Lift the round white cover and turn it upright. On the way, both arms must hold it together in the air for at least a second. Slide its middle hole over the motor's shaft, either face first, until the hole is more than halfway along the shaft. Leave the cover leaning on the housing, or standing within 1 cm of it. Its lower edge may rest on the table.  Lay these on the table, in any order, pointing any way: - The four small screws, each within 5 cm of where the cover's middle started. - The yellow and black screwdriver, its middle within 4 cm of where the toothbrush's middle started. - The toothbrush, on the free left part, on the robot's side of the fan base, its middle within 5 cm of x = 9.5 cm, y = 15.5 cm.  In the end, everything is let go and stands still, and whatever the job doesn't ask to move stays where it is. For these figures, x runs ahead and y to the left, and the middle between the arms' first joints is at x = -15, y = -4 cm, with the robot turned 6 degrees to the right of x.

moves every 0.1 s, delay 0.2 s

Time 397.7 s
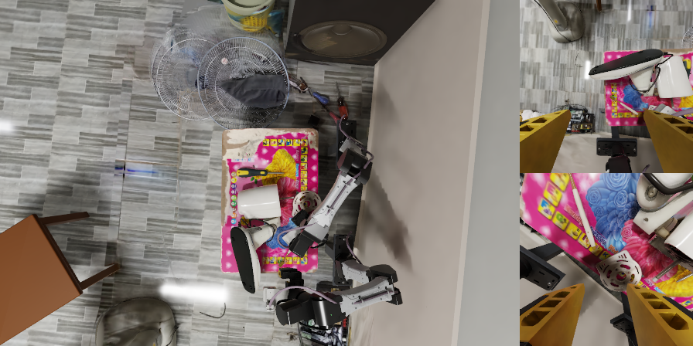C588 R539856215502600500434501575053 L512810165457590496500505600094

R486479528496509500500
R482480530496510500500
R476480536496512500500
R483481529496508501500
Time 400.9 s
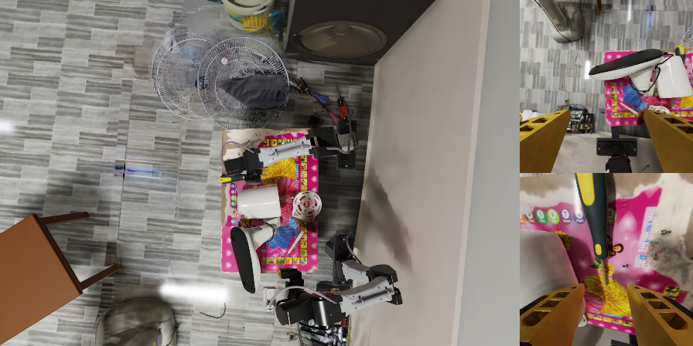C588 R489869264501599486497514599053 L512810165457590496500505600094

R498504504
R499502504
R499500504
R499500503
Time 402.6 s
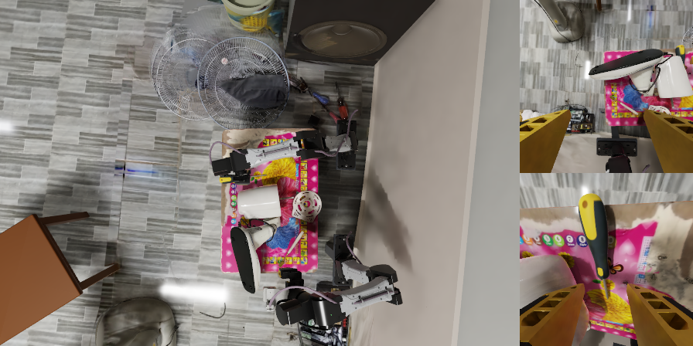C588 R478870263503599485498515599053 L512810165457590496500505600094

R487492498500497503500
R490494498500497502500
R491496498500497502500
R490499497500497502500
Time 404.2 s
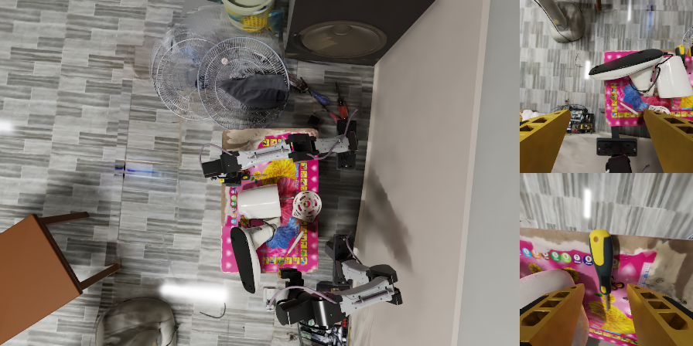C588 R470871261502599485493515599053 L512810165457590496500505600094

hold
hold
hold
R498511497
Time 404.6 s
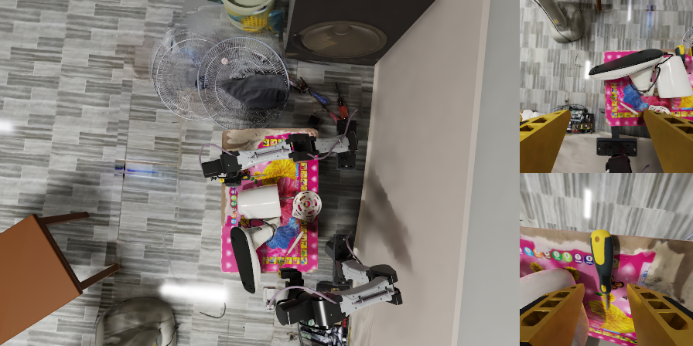C588 R470870261501599485493515599053 L512810165457590496500505600094

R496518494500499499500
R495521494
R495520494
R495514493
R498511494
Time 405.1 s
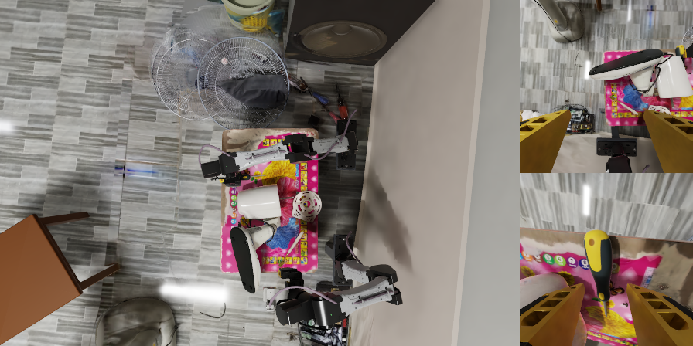C588 R470876261504599486493515599053 L512810165457590496500505600094

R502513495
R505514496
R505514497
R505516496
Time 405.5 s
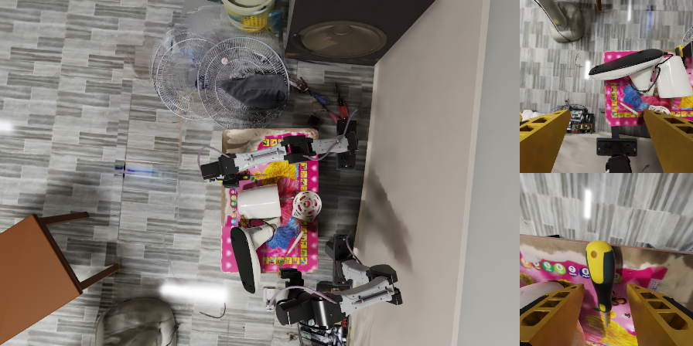C588 R468878260501599485492515599053 L512810165457590496500505600094

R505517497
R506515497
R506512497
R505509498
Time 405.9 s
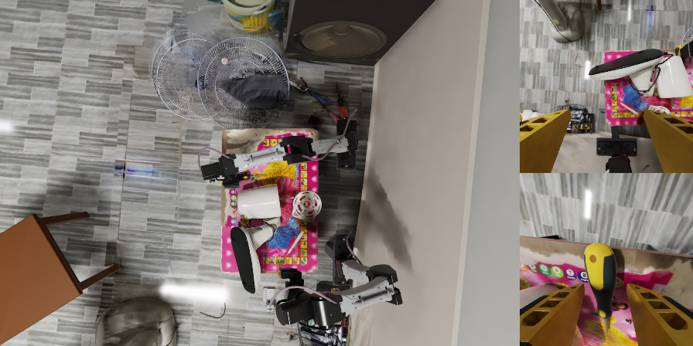C588 R468880259501599485492515599053 L512810165457590496500505600094

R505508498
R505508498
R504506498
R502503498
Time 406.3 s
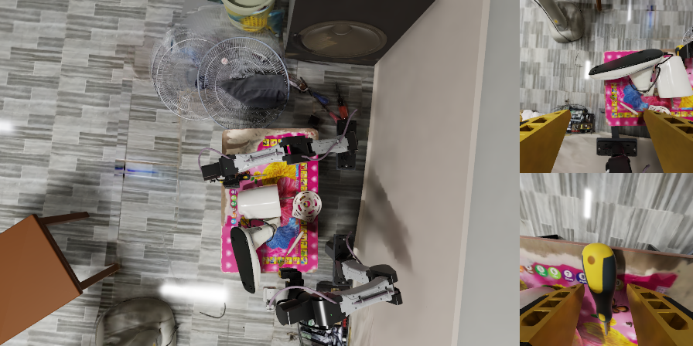C588 R468881259502599485492515599053 L512810165457590496500505600094

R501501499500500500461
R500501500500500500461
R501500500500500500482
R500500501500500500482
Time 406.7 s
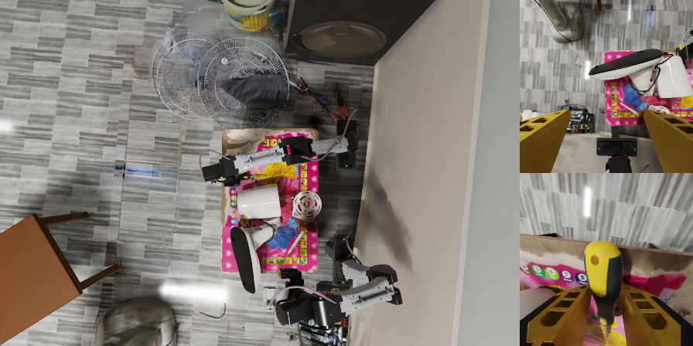C588 R469883259502599485491515599033 L512810165457590496500505600094

R500500501500500500482
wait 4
R501490501500501500490
R502480501500502500490
R508474508500507500490
R513469514500511501490
R521467521500517502490
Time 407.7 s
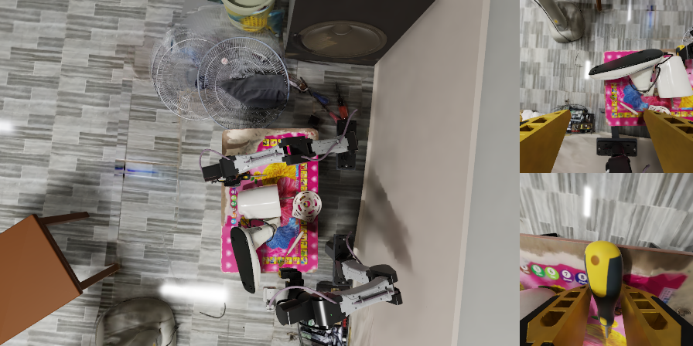C588 R469883259503599485492515599033 L512810165457590496500505600094

R522465527500522505490
R520464531500526506490
R518463531500527507490
R517468529500527507490
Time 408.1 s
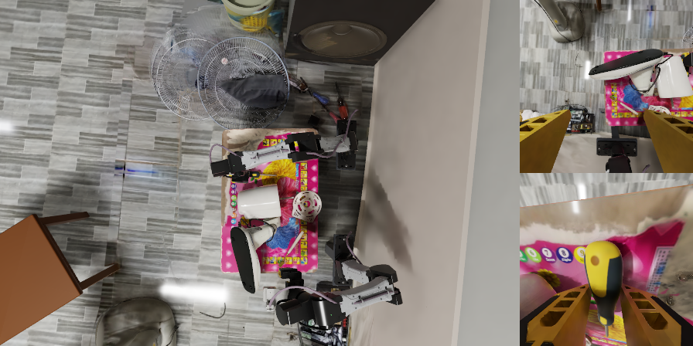C588 R480881264506599486508514599033 L512810165457590496500505600094

R518472529500527506490
R519476529500527505490
R518477529501527506490
R518479529501527506490
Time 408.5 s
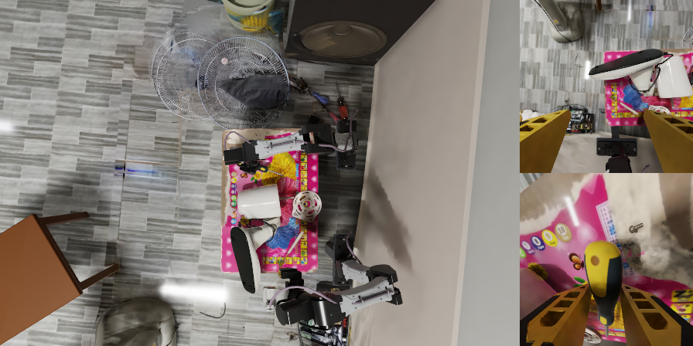C588 R489878273502599485533514593033 L512810165457590496500505600094

R519481530501528506490
R519485531501527506490
R518488530501525505490
R512487523501519505490
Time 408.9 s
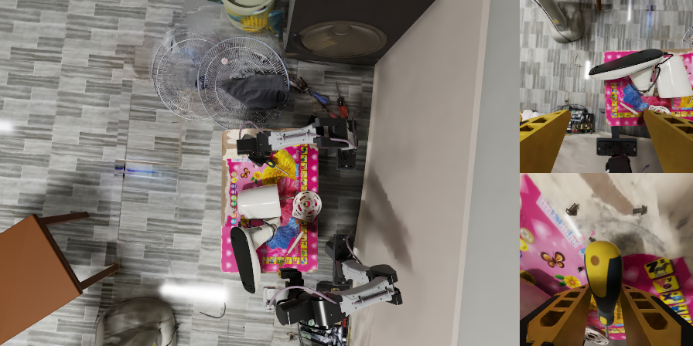C588 R499878281497599485557514581033 L512810165457590496500505600094

R506491519502515506490
R502493515502512506490
R501494515502511505490
R499492513502509505490
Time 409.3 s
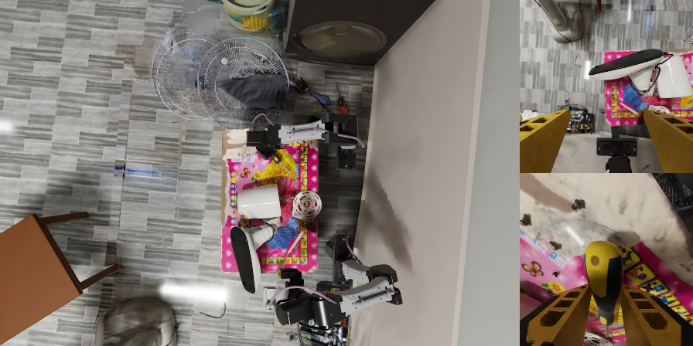C588 R505880287494599487571513569033 L512810165457590496500505600094

R495491510502506506490
R493492508502504506490
R493494507502503505490
R494497507502503504490
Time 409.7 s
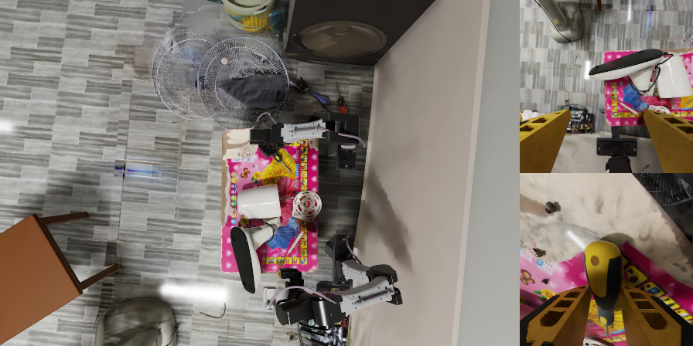C588 R507882289493599487575514564033 L512810165457590496500505600094

R495497507502502504490
R497499507502502503490
R498501507502502502490
R498501507
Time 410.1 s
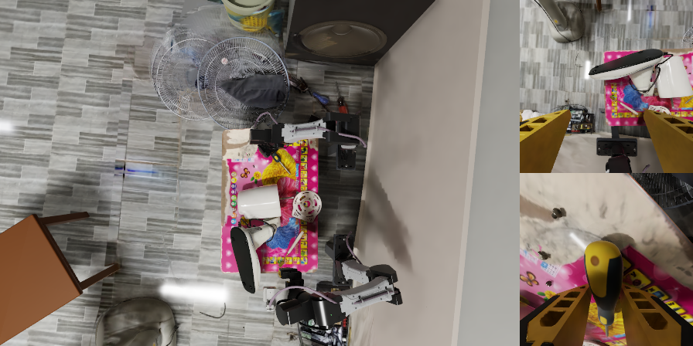C588 R506882289490599487576516564033 L512810165457590496500505600094

R499501507
R499501507
R499501507
R499501507
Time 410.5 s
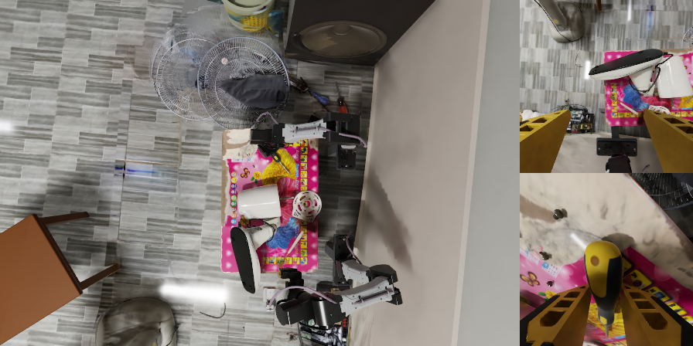C588 R505882289489599487575517563033 L512810165457590496500505600094

R499501507
R499501507502502500518
R499501507502502500518
R499500507502502500513
R499500507
R499500507
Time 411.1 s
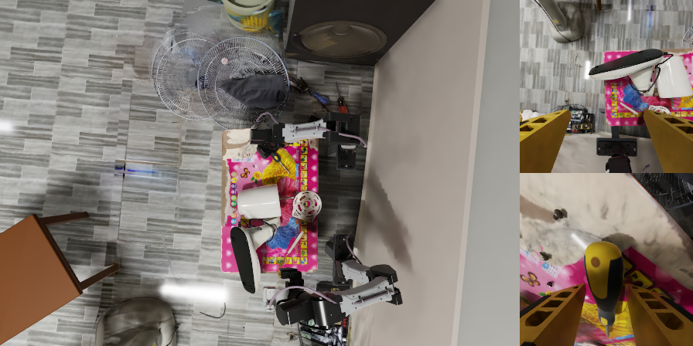C588 R505883289489598487576517563049 L512810165457590496500505600094

R500500507
R500500507
R500500507
R500500507
R500500507
R500500507
R500500507
R500500507
R500500507
R500500507
R500500507
R500500507
R500500507
R500500507
R500497507 L505509511500499499474
R500495507 L509517522500499498474
R501488508502499500500 L515524530501497496488
R501481508502497501500 L517524530501494496500
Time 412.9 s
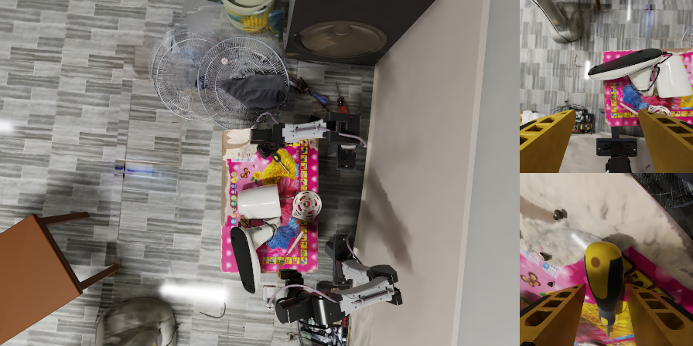C588 R505883289489598487576517563049 L512811167458591497502505600075

R499474507501496502500 L516523527501492496500
R494470503500490506486 L516523526500491496500
R489466502499486509486 L516523526500490496500
R488465500498483510493 L517522526500490496500
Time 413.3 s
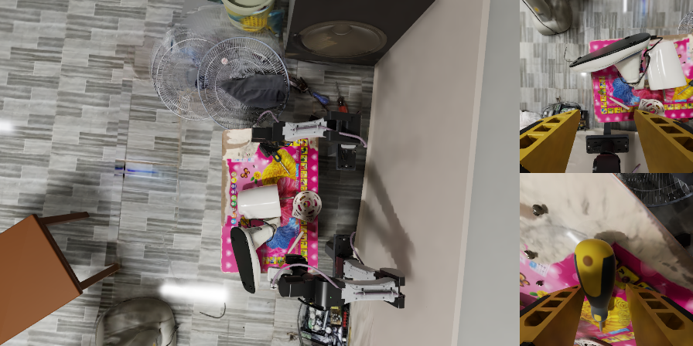C588 R509882291494599487576512563046 L517819179463593499504503600069

R488465498497482510500 L517522526500489496500
R488466496496481511500 L517522526500489496500
R488467496495480511500 L516522525500489496500
R489467495495480511500 L516522525500488496500
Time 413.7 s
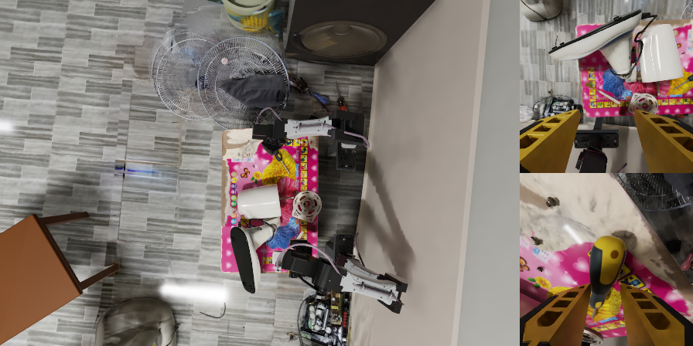C588 R511878292495599486567514573036 L523826191469595498502503600069

R489468494495480511500 L516524525500488496500
R489468493495480511500 L516525526500489495500
R488468493495480511500 L516527526499489494500
R488468492495480511500 L516528526499489494500
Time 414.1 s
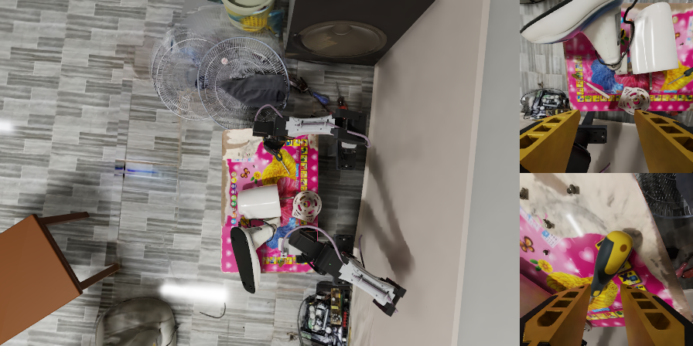C588 R512875291496598481554518582036 L530833202474597498498502600069

R488468492494480511500 L516528526499489495500
R488469491494480511500 L516528526499490495500
R488470491494480512500 L516528526499490495500
R489471490494480511500 L516529526498490494500
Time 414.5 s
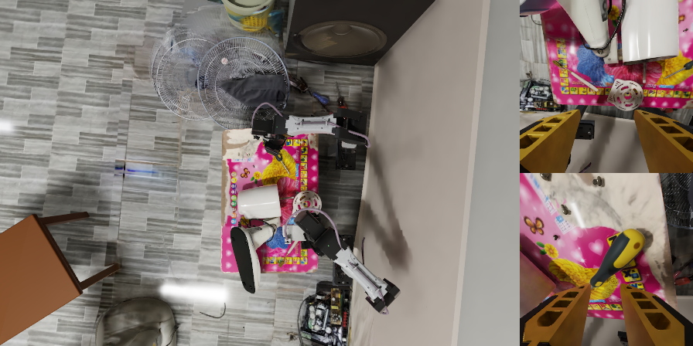C588 R512871290498597476539523589036 L535841212480598497494502600069

R489472490494480511500 L516530526498491494500
R488472490494481511500 L515532527499491494500
R489474489494481510500 L516532527499492493500
R490475489494481509500 L513534527499492493500
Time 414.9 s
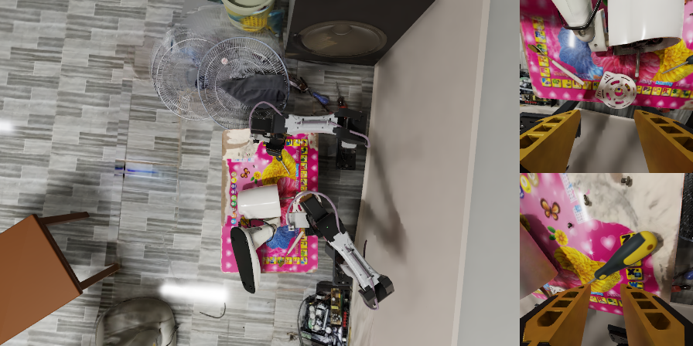C588 R511868288499596472522528594036 L540849223485599496489503599069

R490477488494480509500 L510536527499493493500
R490479487494480508500 L508536526499493493500
R490480485494478508500 L505538522498494493500
R490480485493478508500 L502538520499494493500
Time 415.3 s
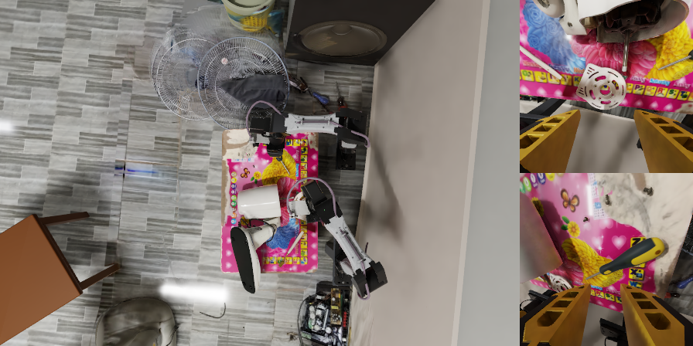C588 R511864287500595468505532595036 L542859234490599496485502599069

R490481485494480508500 L500531514499495495500
R491480483493478508500 L502526508499497495500
R492479481492476508500 L502523503499497496500
R492478479492473509500 L503518500498498497500
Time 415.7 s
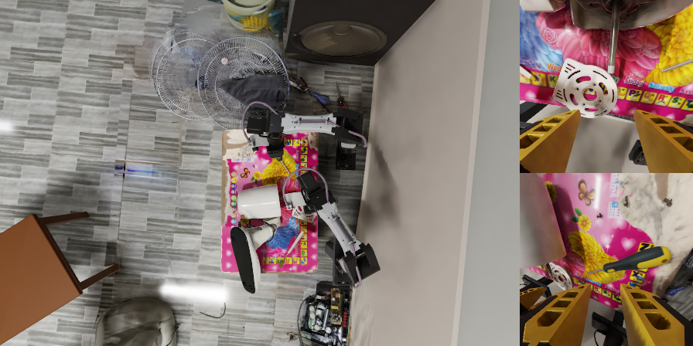C588 R511862285504594465488535593036 L541869241495600496481503598069

R491477479492473509500 L504514496497498497500
R492480482493479508500 L504510495498498498500
R491481484493482508500 L503508495498498498500
R493481485493484507500 L503508495498499498500
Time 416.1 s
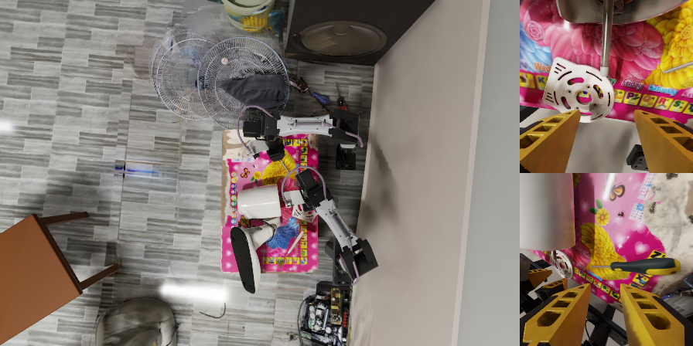C588 R510859282510592463467538586036 L541872242496600497480503598069

R493481485493484507500 L503507495498499498500
R494481485493485507500 L503507496
R494481485494486506500 L502505498
R494481485494487506500 L501502499
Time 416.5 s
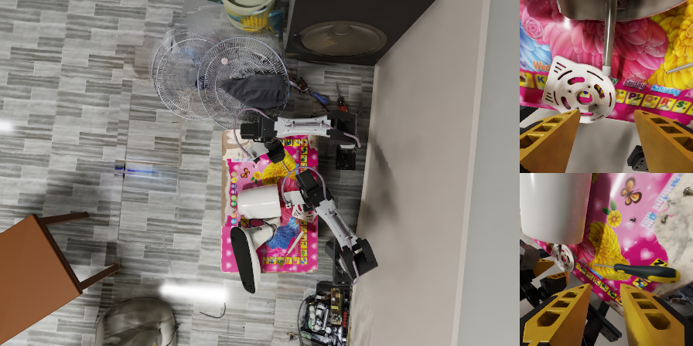C588 R510856280514591462455540580036 L542874242498600496480504598069

R494482486494489506500
R495485489495492505500
R495487490495495504500
R495488491495496504500
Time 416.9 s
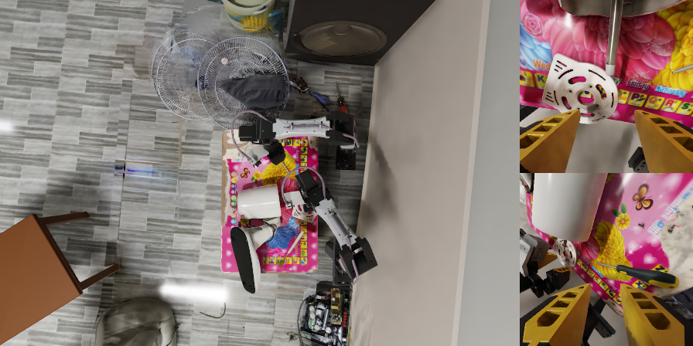C588 R510854278516591461446541574036 L542875241498600495479505598069

R495488491496497504500
R495488491496497503500
R496490492496498503500
R497494495497499502500
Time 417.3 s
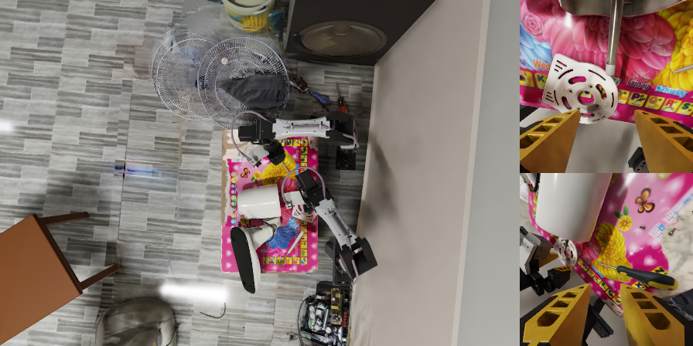C588 R509853277515591460444541572036 L542875241498600495479505598069

R499497497
R499498499
hold
hold
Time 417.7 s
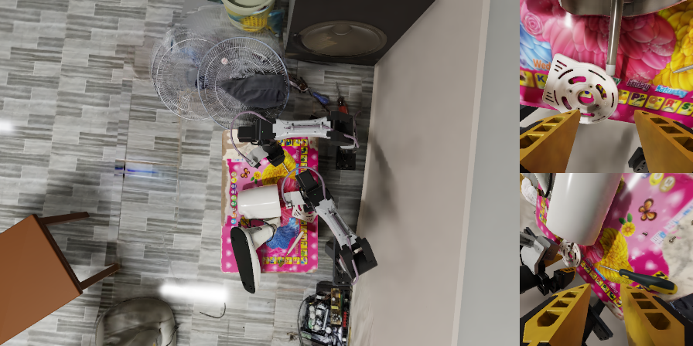C588 R509851276514590458442542570036 L542875241498600495479505598069

hold
L501510501
L502517501
L503518499
L503518497
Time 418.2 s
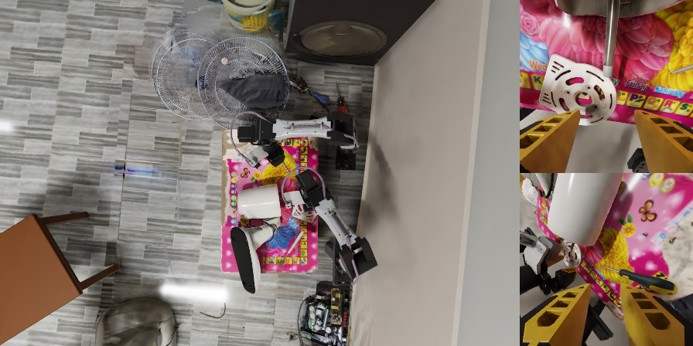C588 R509851275514589458442542570036 L542876242498600496479503598069

L502515499
L502514499
L502512499
L501511499
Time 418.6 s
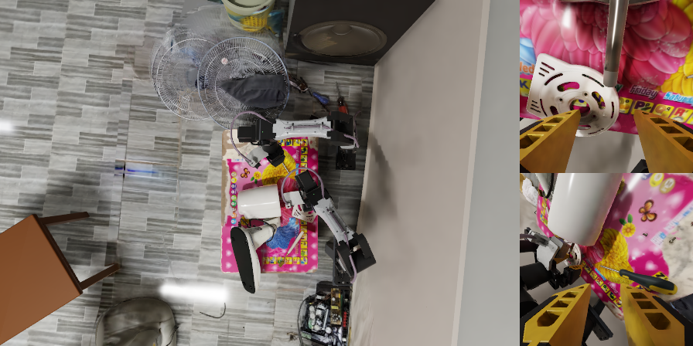C588 R509851275514589458442542570036 L542881241498600496479503598069

L501511500
L501510499
L501508499
L502505499
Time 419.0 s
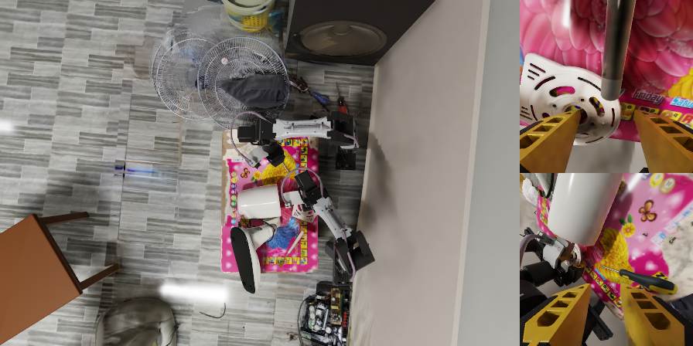C588 R509851275514589458442542570036 L542884241498600496479503598069

L501504499
L501504499
L501504499
L501504499
L502504498499500500486
L502504497499500500486
L502504497499500500483
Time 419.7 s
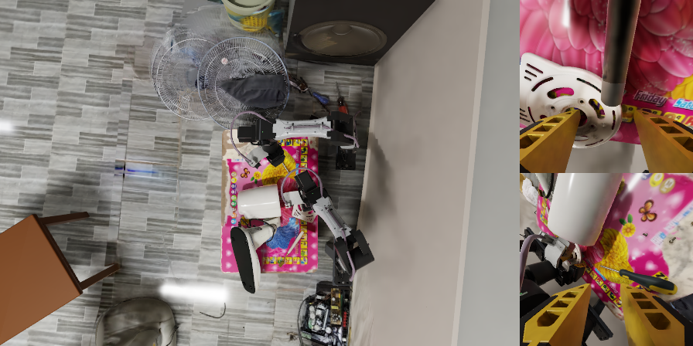C588 R509851275514589458442542570036 L542885241498600496479504598065

L502504497499500499489
L502504498499500499481
L502504498499500499485
L502504498499500499486
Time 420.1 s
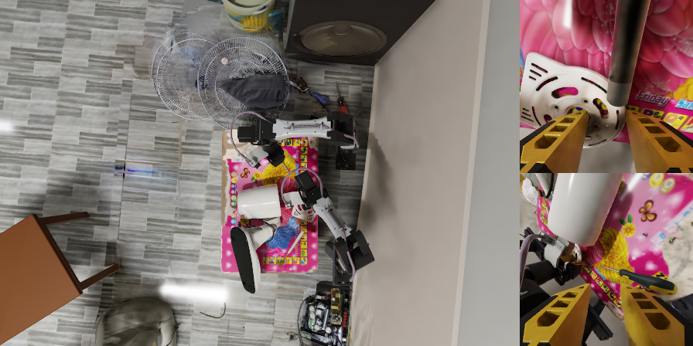C588 R509851275514589458442542570036 L542885241498600495479504598046

L502504498499500499486
L502504498499500499486
L502503498
L502504498
L502503498
L502503498
L502503498
L502503498
L502503498
L502503498
L502503498
L502503498
L502503498
L502503498
L502503498
L502496498
L502489498
L501489499
L500490500
L499490503
L499490503
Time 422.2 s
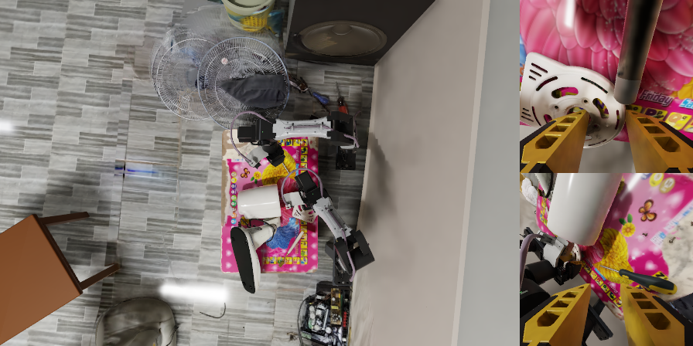C588 R509851276514590458442542570036 L543885240498600494479505598045

L499490503
L498490503
L498481498502501502490
L497472494503501503490
L496472495503507509490
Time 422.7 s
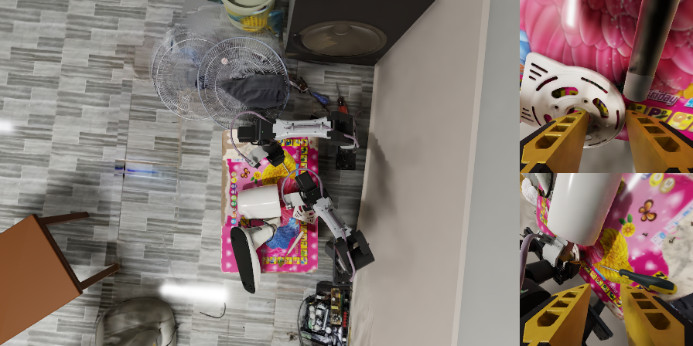C588 R509851276514590458442542570036 L543884239500600492479508597045

L495479497502513515490
L496490493498517519490
L498495489495520520490
L496495490494520522490
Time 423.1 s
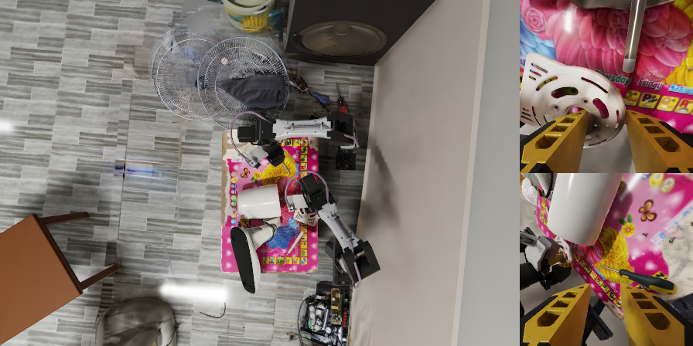C588 R509851276514590458442542570036 L544877238493600495484504599045

L494493491495520523490
L493492494495520524490
L493491494494519524490
L493490496494519524490
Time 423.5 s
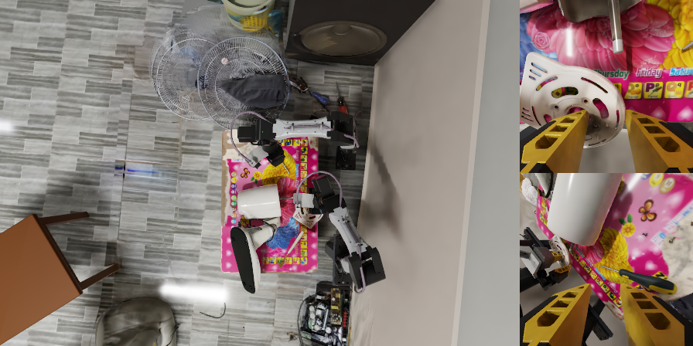C588 R509851276514590458442542570036 L546877236475597496504505600045

L493490497494519524490
L492490498494519525490
L492490498494519525490
L492490499494518525490
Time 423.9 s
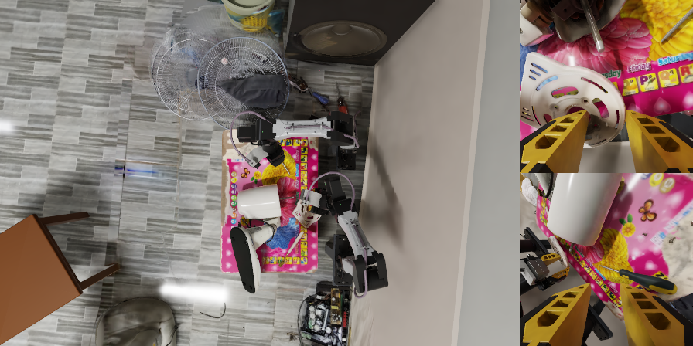C588 R509851276514590458442542570036 L548875237456590500522510597045

L491489499494518525490
R509496489500497500500 L491489500493518526490
R518491478499494501500 L491489499493518526490
R527486469498490502500 L492489499492517524490
